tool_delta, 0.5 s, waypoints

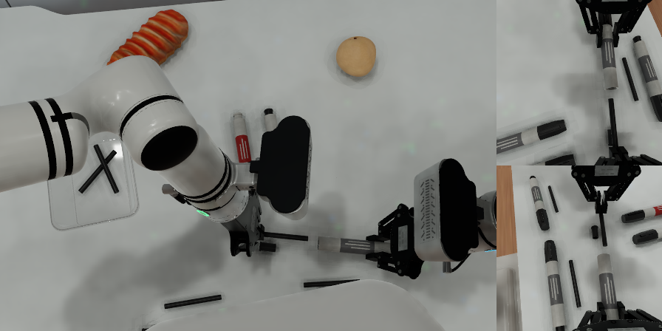R 167 725 170, -50 87 5, 10 1 99, 19. L 11 717 189, 26 97 -2, -10 0 -100, 6. Camera 774, 0 93 37, 100 0 0

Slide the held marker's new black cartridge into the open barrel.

R502500500500500500481 L507502508500500500494
